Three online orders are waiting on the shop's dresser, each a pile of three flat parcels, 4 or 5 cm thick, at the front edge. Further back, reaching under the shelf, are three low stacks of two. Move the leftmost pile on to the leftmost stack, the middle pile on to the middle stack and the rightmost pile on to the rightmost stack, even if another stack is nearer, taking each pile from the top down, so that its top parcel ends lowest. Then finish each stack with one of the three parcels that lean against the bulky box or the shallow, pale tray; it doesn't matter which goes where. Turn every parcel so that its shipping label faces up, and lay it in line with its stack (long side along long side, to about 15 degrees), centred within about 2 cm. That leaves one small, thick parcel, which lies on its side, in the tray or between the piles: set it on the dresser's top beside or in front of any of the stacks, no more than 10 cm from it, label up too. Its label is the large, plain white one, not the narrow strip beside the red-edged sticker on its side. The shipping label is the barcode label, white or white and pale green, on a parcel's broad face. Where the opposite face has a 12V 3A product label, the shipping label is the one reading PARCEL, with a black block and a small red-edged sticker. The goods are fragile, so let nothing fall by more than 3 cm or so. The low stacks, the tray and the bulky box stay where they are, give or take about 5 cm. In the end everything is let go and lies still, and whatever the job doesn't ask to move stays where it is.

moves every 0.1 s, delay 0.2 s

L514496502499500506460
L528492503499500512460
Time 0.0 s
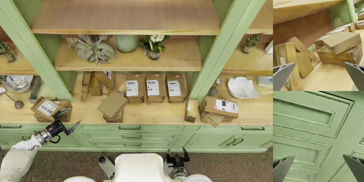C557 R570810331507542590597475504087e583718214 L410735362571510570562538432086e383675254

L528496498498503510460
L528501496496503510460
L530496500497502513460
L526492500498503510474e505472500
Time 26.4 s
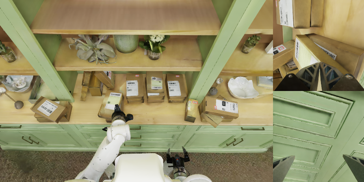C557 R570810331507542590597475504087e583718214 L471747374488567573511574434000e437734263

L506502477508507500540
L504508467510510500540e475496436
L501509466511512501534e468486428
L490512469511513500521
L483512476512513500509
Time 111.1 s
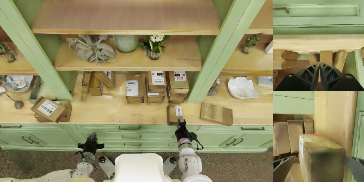C557 R567761362500536593500593464085e557725213 L437756342501540591400500501000e382673255

R502497492
R502489494
R502481494
R502484496
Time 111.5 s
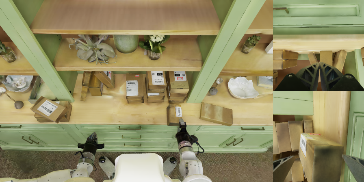C557 R567760358500537593500593463085e556722210 L437756342501540591400500501000e382673255

R502493498e504497497
R502497500e505499499
R502497500
R501497500
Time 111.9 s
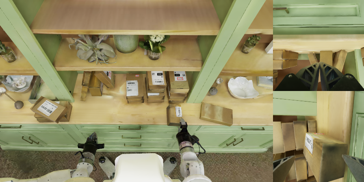C557 R567757357500536593500593464085e557721208 L437756342501540591400500501000e382673255

R502497501
R502497501
R501498500
hold
hold
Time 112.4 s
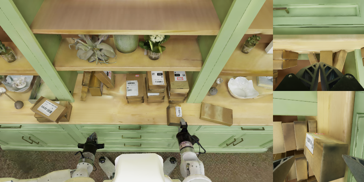C557 R567756357500536593500593464085e557721208 L437756342501540591400500501000e382673255

hold
R492500507
R484501515
R485500521
R493500522
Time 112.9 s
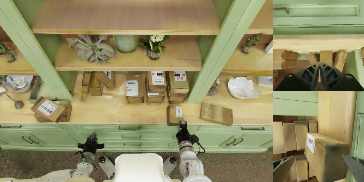C557 R565756359501536593500593464085e557723211 L437756342501540591400500501000e382673255

R499500522
R500500520
R500500515
R502492501
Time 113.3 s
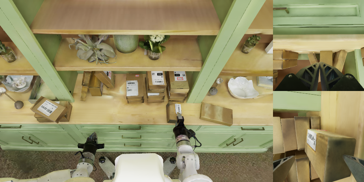C557 R563756367501536593500593464085e557727216 L437756342501540591400500501000e382673255

R505484488
R505488489
R502497496
hold
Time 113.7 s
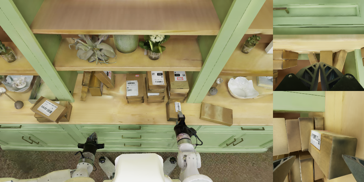C557 R565752366501535594500594465085e557727217 L437756342501540591400500501000e382673255

hold
hold
R505497497498498496460
R510494494496496493460
R517488493495495491460
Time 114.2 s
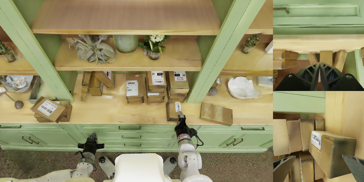C557 R565752365500537593502593463072e559726216 L437756342501540591400500501000e382673255

R520487492495494490460
R527484494494492487460
R531485495493491485476
R536483501494491484495
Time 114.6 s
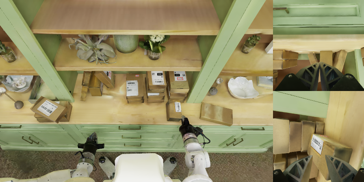C557 R572749362497546589518588456006e569725218 L437756342501540591400500501000e382673255

R537485504494490484500
R539489510494490484500e551486522
R540492513494491485500e550482524
R528495510496494490500
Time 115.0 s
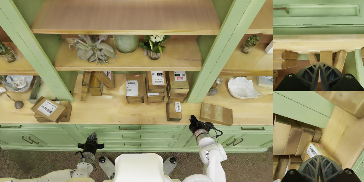C557 R585743363494555583543577453000e585722223 L437756342501540591400500501000e382673255

R527497513497494492500
R529500516496492490500
R530498517497493490500
R528499518497493491500
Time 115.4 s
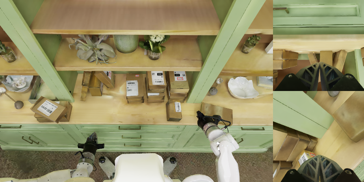C557 R597743368494561579560566454000e599716232 L437756342501540591400500501000e382673255

R529502520496492491500e530475525
R530502521496492491500e530471525
R530504521496492491500
R531506522496491491500
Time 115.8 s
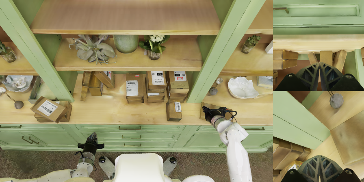C557 R607743375493565575572555459000e610707242 L437756342501540591400500501000e382673255

R530506522496491491500e524463528
R529508522495492491500e523457531
R530511522494491489500
R526510519495492491500
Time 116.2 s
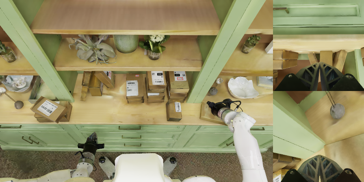C557 R618745384492570571584544467000e618696253 L437756342501540591400500501000e382673255

R522512521495492491500
R519516524494490490500e493498543
R511511520495492494500e494495534
R507514518494493494500
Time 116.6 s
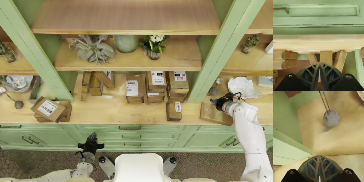C557 R628752392493577563593528476000e619690267 L437756342501540591400500501000e382673255

R505524519492490491500
R499518515495493495500
R498513512496496496500
R498520510494494494500
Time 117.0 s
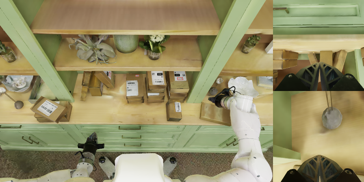C557 R629759398494583555597517485000e615690281 L437756342501540591400500501000e382673255

R491522509493494496500
R493518508495496497500
R493511497497497497500
R491507487498497498500e509497488
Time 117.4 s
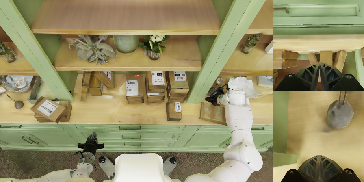C557 R628767401496588548599509491000e611689289 L437756342501540591400500501000e382673255

R489504479499493497500e517494477
R489504474499490494500
R484504473499489494500
R481504474500489494500
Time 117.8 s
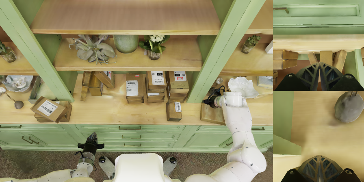C557 R624768395496588547600504499000e614688284 L437756342501540591400500501000e382673255

R479502477500490494500
R478503478499490495500
R476502481500489495500
R477502482500489495500
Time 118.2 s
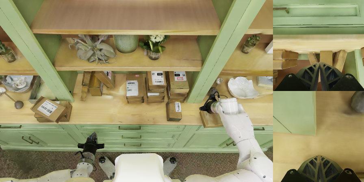C557 R616768386497588546599497514000e619685275 L437756342501540591400500501000e382673255

R480499491500495497500
R486495501501500499500
R488488503505508503500e503493494
R488483501508514506500e506489487
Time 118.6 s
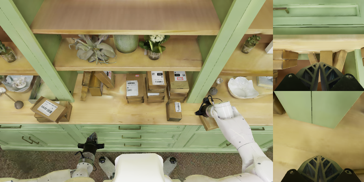C557 R609767383498588547597491521000e621682271 L437756342501540591400500501000e382673255

R491484495507515505500
R490485495507515506500
R490485495508516506500
R490486493508516506500
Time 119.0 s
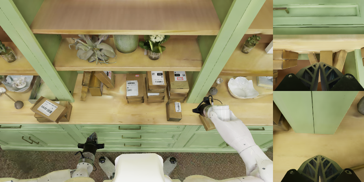C557 R605760383501582557600500498000e623679267 L437756342501540591400500501000e382673255

R488489491508515507500
R489490491509515507500
R490492489509515506500
R489493488508514507500
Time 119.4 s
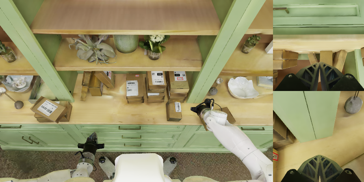C557 R602754381509574567596512475000e625674262 L437756342501540591400500501000e382673255

R488497485508514507500
R490497484509515507500
R488501481509514508500
R489502481509514508500
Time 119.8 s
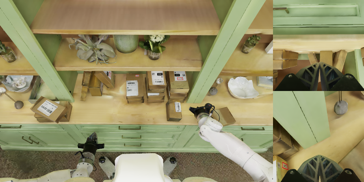C557 R598750377518565574586526457000e625671260 L437756342501540591400500501000e382673255

R490505479509513508500
R489506479509513508500
R489509477509514508500e497524495
R488510477510513508500e496531493
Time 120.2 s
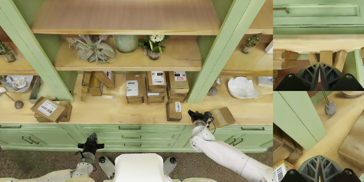C557 R596750370527555579572543445000e625673259 L437756342501540591400500501000e382673255

R490512475510513509500
R491513475510513509500
R491513476511513508500
R492514476511513508500e479554468
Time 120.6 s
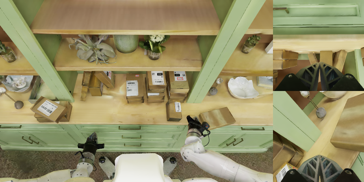C557 R593751362537545581555560442000e622686255 L437756342501540591400500501000e382673255

R495516477511513509500e467562448
R503517475511515509500
R505516478511514508500
R505515481512514508500
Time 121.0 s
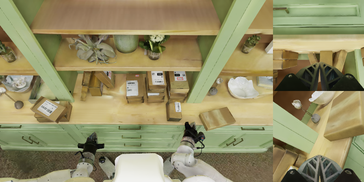C557 R590755354547534581538576447000e610706241 L437756342501540591400500501000e382673255

R508514482513514507500e429537448
R509515483513514507500e425528456
R510516482513513506500
R509514484514513506500
